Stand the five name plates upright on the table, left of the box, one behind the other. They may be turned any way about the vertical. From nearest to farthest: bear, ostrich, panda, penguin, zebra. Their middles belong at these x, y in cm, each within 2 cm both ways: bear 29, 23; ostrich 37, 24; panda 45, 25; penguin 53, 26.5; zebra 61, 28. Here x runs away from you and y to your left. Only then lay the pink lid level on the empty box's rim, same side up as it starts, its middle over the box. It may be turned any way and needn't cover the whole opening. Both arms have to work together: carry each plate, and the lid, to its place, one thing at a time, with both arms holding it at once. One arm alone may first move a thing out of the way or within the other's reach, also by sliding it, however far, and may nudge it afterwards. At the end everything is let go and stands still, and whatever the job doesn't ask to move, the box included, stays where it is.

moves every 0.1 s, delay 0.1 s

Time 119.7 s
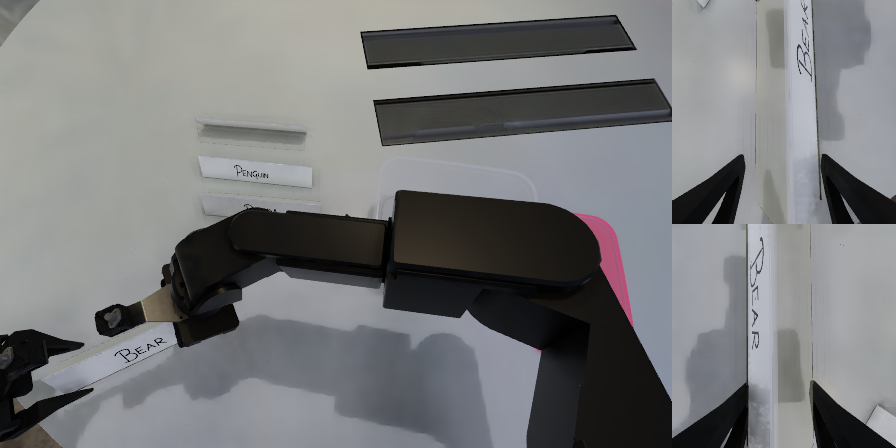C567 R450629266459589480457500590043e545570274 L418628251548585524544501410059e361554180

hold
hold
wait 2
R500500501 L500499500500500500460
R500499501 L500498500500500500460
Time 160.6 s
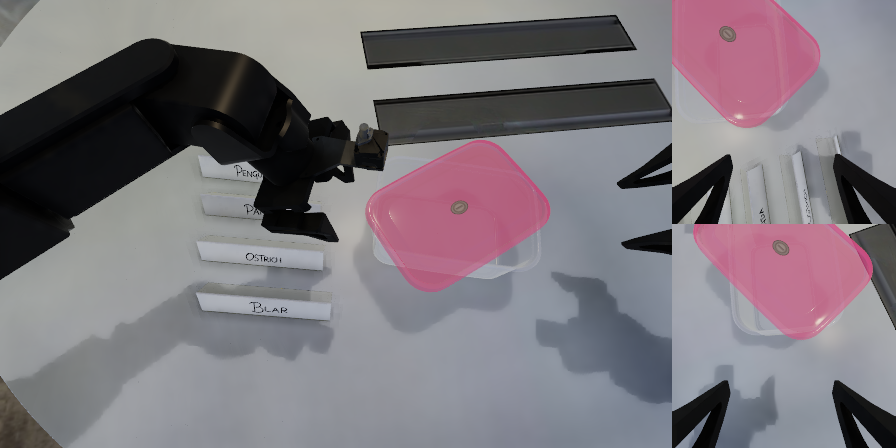C567 R588595294448584513524500597079e634551220 L503595295552584487476499403078e414551264

hold
hold
hold
hold
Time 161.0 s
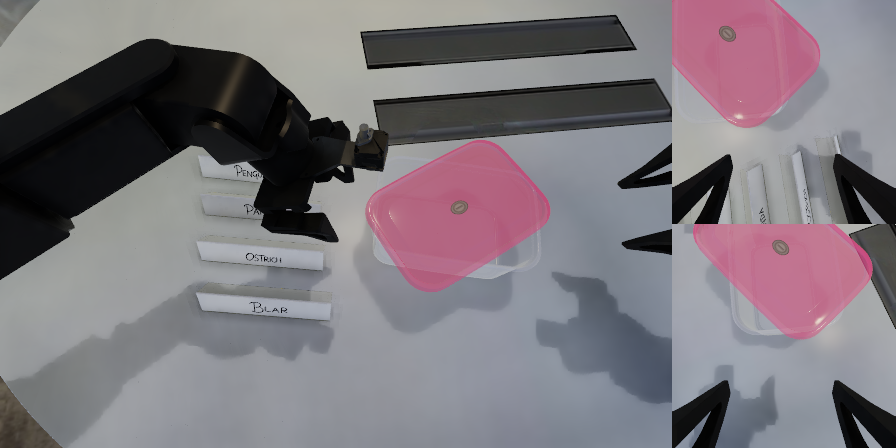C567 R588595294448584513524500597079e634551220 L503595295552584487476499403078e414551264

hold
hold
hold
hold
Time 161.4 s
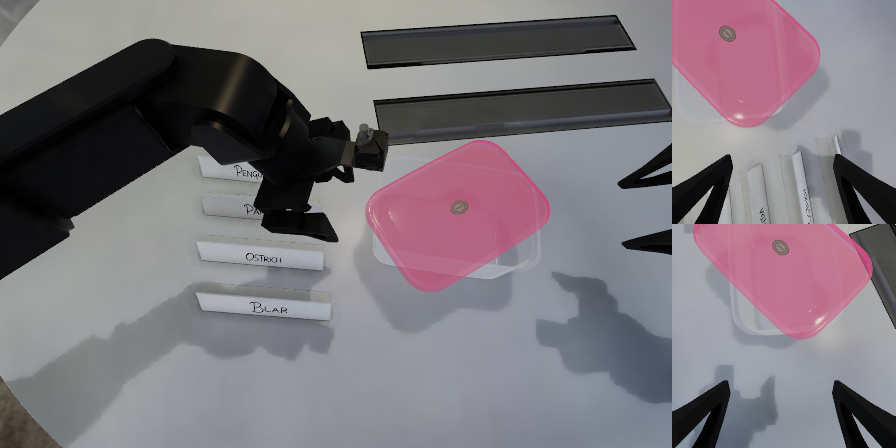C567 R588595294448584513524500597079e634551220 L503595295552584487476500403078e414551264

hold
hold
hold
hold
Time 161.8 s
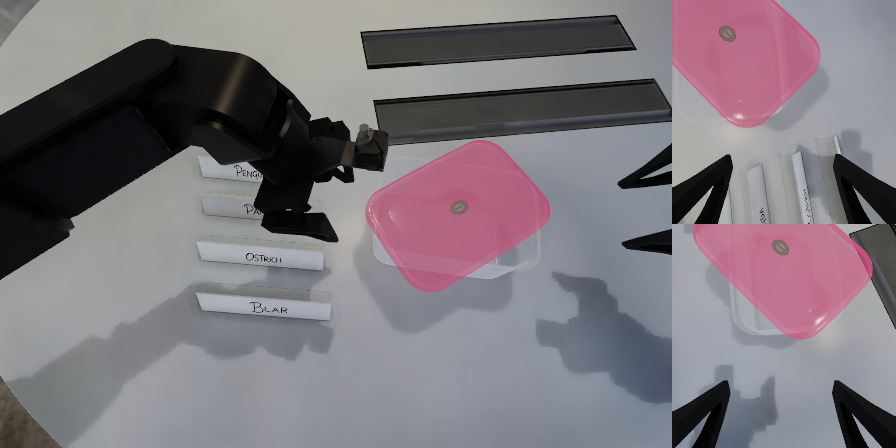C567 R588595294448584513524500597079e634551220 L503595295552584487476500403078e414551264

done
